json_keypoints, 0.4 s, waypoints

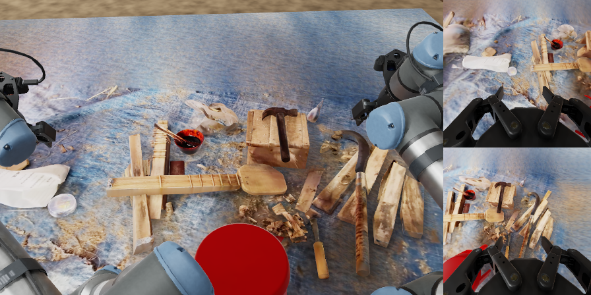R 396 -421 435, 46 0 -89, -1 -100 0, 87. L 371 428 430, 49 0 -87, 1 -100 0, 88. Camera -370 26 1049, 75 -5 -66, -7 -100 0
{"right": {"points": [340.9, -420.3, 541.3, 396.6, -367.2, 434.8, 395.8, -474.3, 434.8]}, "left": {"points": [312.2, 427.2, 534.9, 371.1, 374.0, 430.1, 370.0, 481.6, 430.0]}}

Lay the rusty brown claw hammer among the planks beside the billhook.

{"right": {"points": [467.9, -376.2, 539.9, 509.5, -323.3, 427.0, 507.1, -430.3, 426.7]}}
